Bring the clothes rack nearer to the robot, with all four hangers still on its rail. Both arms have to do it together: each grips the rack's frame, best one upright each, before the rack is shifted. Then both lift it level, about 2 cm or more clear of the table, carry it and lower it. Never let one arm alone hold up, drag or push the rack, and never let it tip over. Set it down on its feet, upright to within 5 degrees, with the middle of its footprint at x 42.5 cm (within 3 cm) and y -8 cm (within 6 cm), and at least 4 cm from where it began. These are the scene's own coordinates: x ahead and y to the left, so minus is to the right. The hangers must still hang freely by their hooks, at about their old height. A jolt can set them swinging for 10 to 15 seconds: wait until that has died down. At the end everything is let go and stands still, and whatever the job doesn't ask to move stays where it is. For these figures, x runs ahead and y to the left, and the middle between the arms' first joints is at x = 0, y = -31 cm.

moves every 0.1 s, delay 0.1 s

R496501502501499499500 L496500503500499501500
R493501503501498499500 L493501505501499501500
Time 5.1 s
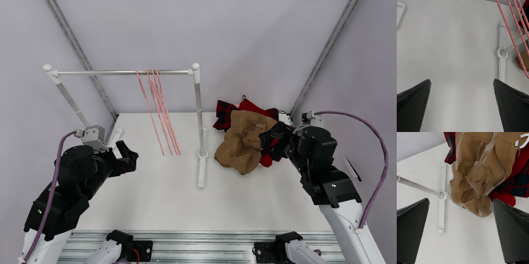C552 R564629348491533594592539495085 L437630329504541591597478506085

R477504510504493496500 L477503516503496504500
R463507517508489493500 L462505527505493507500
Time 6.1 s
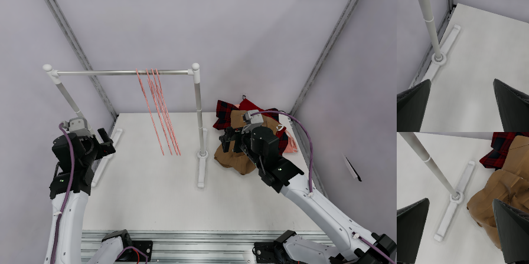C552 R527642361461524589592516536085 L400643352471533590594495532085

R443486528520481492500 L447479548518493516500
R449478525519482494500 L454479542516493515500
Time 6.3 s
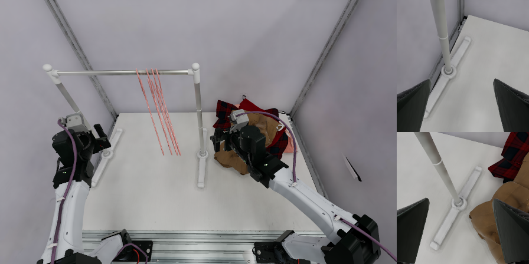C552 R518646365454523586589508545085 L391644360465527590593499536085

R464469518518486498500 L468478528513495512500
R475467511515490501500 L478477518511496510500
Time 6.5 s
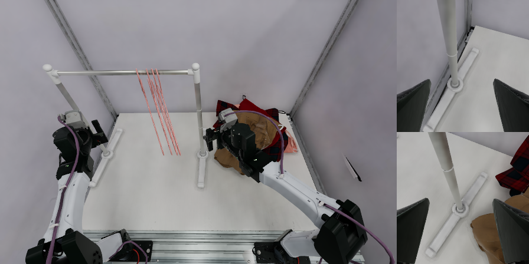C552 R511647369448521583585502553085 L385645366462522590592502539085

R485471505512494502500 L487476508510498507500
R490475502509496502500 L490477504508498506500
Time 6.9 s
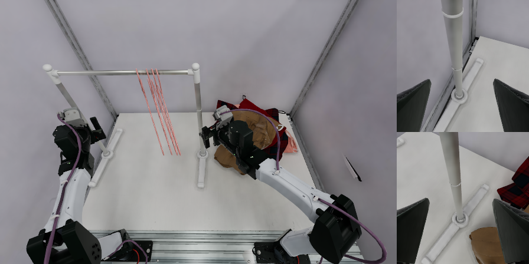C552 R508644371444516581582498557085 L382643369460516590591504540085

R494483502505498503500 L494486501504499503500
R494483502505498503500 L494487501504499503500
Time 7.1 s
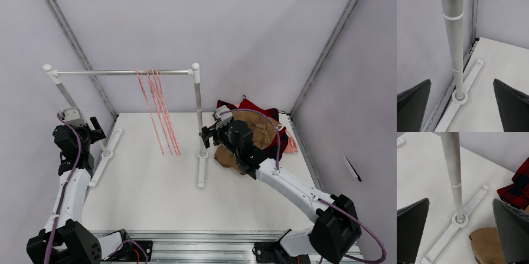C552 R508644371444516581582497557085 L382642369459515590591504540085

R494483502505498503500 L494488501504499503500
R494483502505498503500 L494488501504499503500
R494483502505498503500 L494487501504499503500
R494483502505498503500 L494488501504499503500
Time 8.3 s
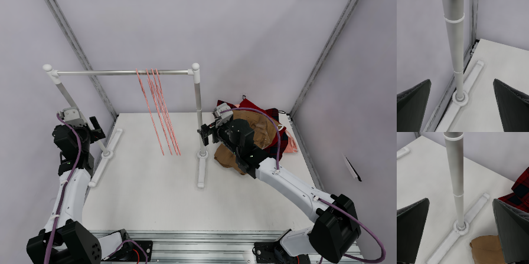C552 R506639371442510581581497559085 L382642369459514590591504541085

L495490500503499502500
L495490500503499502500
L495490500503499502500
L496490501503499502500
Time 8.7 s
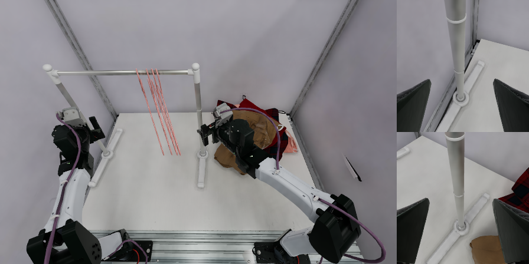C552 R506639371442510581581497559085 L381641369459514590591504541085

L498492501502499502500
L499493501
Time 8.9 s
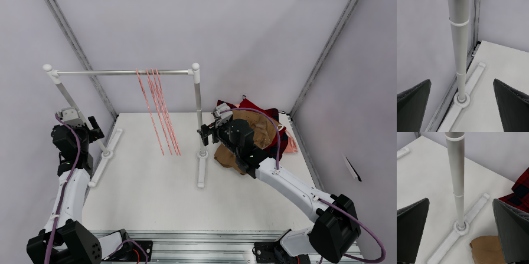C552 R506639371442510581581497559085 L380641369458513590591504542085

L500495501
L500495501
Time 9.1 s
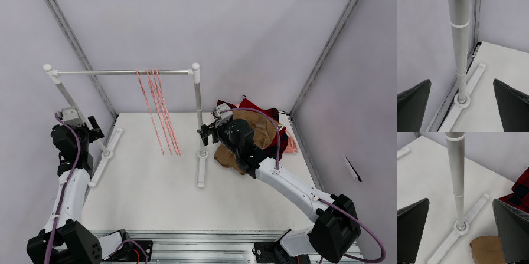C552 R506639371442510581581497559085 L380640369458512590591505542085

L501495502
L501495502
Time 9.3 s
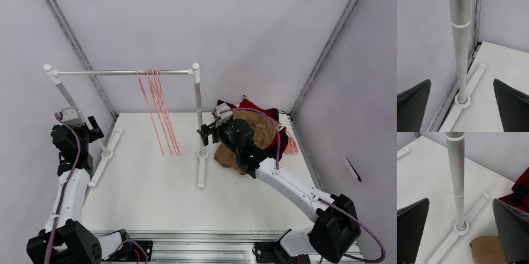C552 R506639371442510581581497559085 L380640369458512590591505542085

R498501502 L499495504
R495501504 L498495507
R487501512499500500491 L493495516501501501491
R480499520500500500491 L489495524501501501491
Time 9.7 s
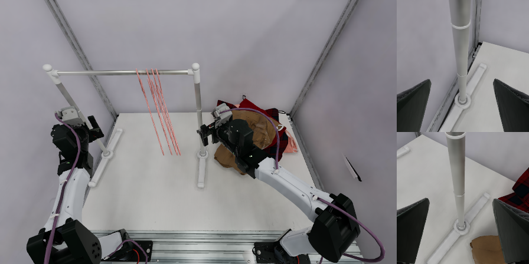C552 R505641371442511580581497559084 L380640370458512590591505542084

R477494526501500501475 L486495529501501501475
R478493527501501501481 L486495530501501500481
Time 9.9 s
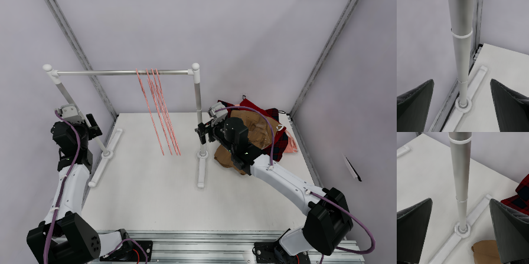C552 R501642375441512580580497560074 L377640373457513589590505542074

R484492523501501501476 L490494525502501500476
R488491520501501501488 L493492521502501501488
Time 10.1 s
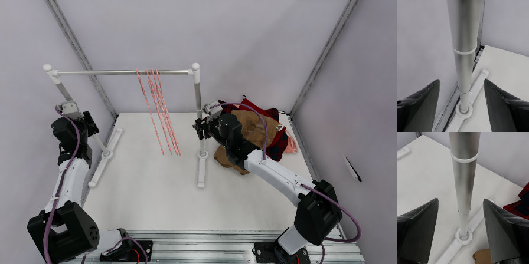C552 R497642379441512580580497560057 L375641378457513589590505543057

R494492513501502501490 L497492514503502501490
R498494508 L499492509
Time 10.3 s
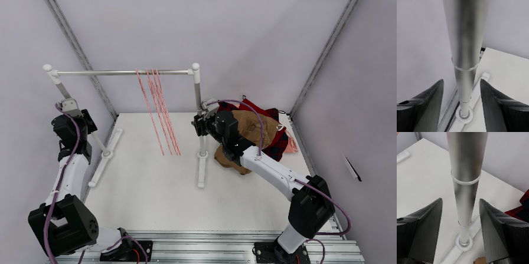C552 R496641381440511579580497560048 L373641380457513589590505543048

R501496504500502500460 L501493505502502500460
R502496503500502500460 L502493504501502500460
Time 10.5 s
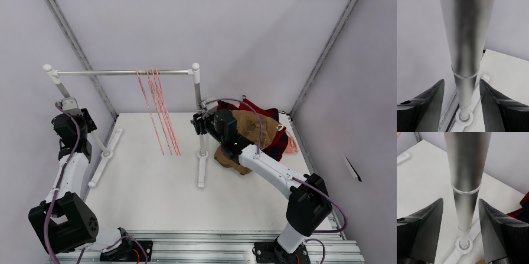C552 R494641382440511580580497560040 L373641382456512589590505543040

R502496503500502500466 L502493503501502500466
R500496501500500500482 L502494503501501500482
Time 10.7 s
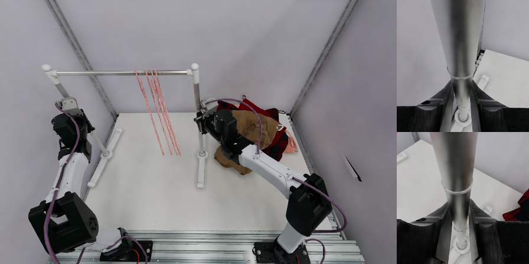C552 R495641383442511580581496559018 L373641382457512589590505543019

R500496501499500500482 L502494503501501500482
R500496501500500500482 L502494503501501500482
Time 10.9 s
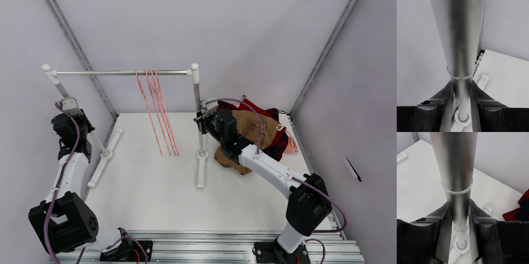C552 R495641383442511580581496559018 L373641382457512589590505543019

R500492501 L502491503
R500488501 L502487502
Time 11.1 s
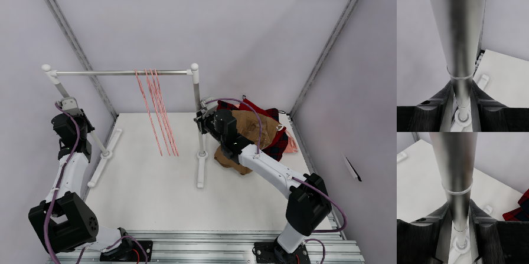C552 R495641383442511580581496559018 L373641382457512589590505543019

R500476500501500502490 L502475502503501501490
R500464500502500502490 L502464502504501501490
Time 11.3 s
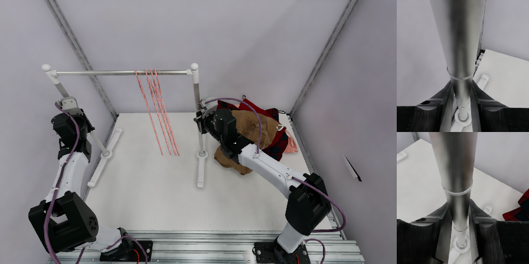C552 R495641383442512580581496559018 L373641382457513589590505543019

R500452499504500504490 L503453502506501502490
R501441499506500505490 L503442501508501503490
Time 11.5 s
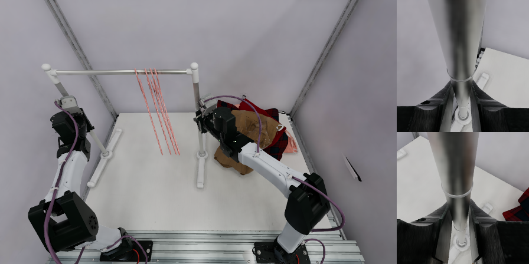C552 R495640383442515580581496559019 L372640382457516589590506543019

R501437499509500506490 L503437501510502504490
R502435499510500507490 L503434500512502505490
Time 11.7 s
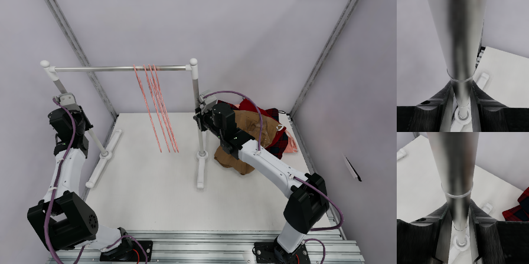C552 R495637383442517580581497559018 L372638382457517589590506542019

R502442499510500507490 L504441501512502504490
R502450499510500506490 L504450501512502504490
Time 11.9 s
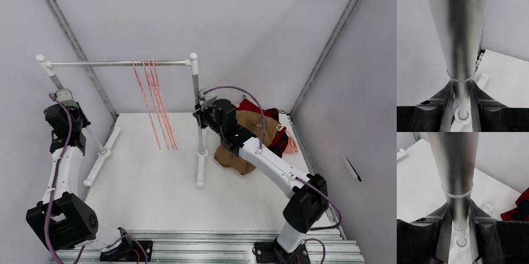C552 R494633384442516580581497559018 L372633382457516589590506542019

R502457499509500506490 L504458501511502504490
R502460499509500506490 L504461501511502504490
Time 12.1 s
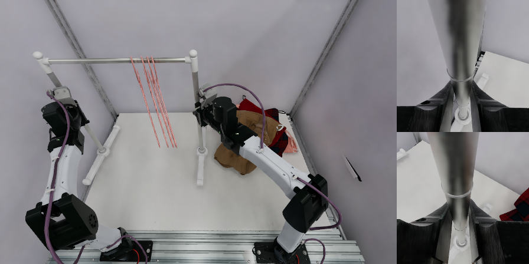C552 R494631383442516580581497559018 L372631382457516589590506543019

R502460499510500507490 L504460502511502504490
R502459499510500507490 L504459501512502504490
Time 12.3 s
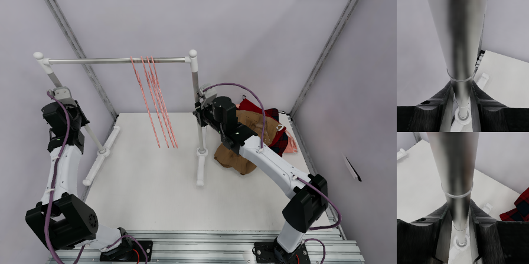C552 R494632383442516580581497559018 L372632382457517589590506542019

R502459499510500507490 L504458501512502504490
R502458499511500507490 L504458501512502504490
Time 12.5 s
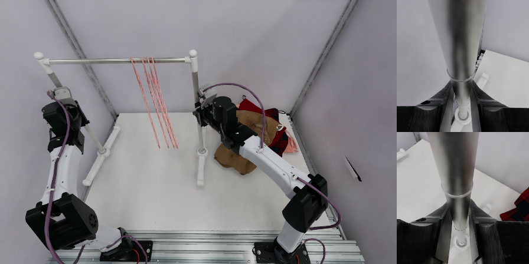C552 R494632383442517580581497559018 L372632382457517589590506542019

R502458499511500507490 L504458502512502504490
R502458499511500507490 L504458502512502504490
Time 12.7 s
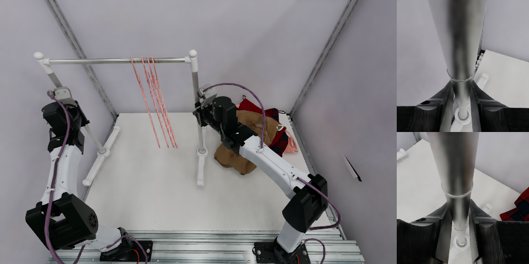C552 R494632383442517580581497559018 L372632382457517589590506542019

R502458499511500507490 L504458502512502504490
R502458499511500507490 L504458501512502505490
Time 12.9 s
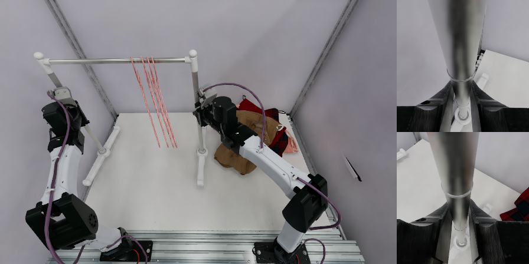C552 R494632383442517580581497559018 L372632382457517589590506542019

R502459499510500507490 L504458501512502505490
R502461499510500507490 L504460501512502504490
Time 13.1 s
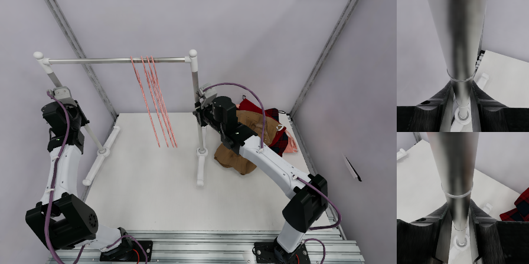C552 R494631383442516580581497559018 L372631382457517589590506542019

R502464499509500506490 L504464501511501504490
R502467499508500506490 L504466501510501504490
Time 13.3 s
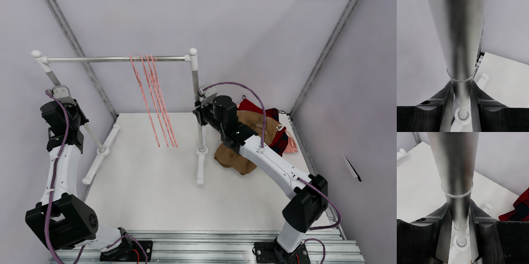C552 R494630384442515580581496559018 L372630382457516589590505542019

R502467499508500506490 L504467501510501504490
R502468499508500506490 L504467501510501504490
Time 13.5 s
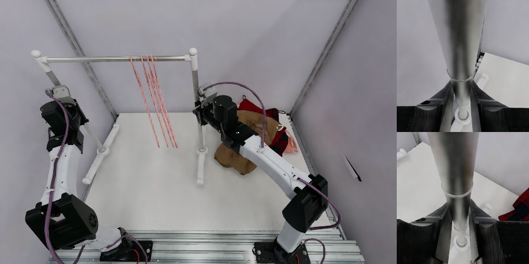C552 R494629384442515580581496559018 L372630382457515589590505542019

R502469499508500506490 L504468501510501504490
R502470499508500506490 L504469501510501504490
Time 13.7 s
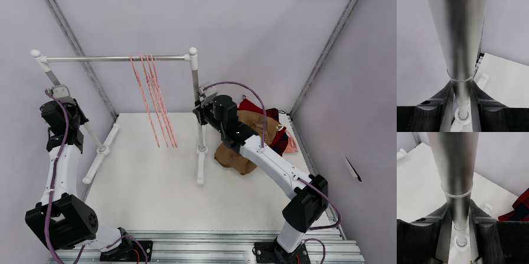C552 R494629384442515580581496559018 L372629382457515589590505543019

R502470499508500506490 L504469501510501504490
R502470499508500506490 L504469501510501504490
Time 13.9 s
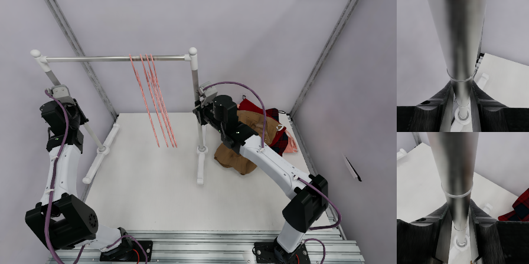C552 R494629384442515580581496559018 L372629382457515589590505543019

R502470499508500506490 L504469501510501504490
R502470499508500506490 L504469501510501504490
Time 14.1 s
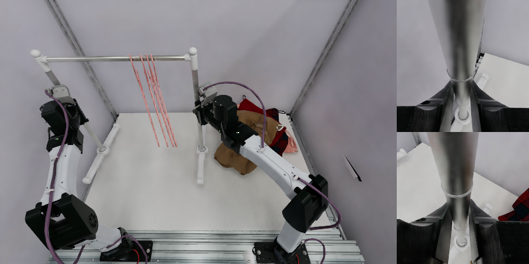C552 R494629384442515580581496559018 L372629382457515589590505543019

R501471499507500506490 L503470500509501504490
R501473498506500506490 L502472499508501504490
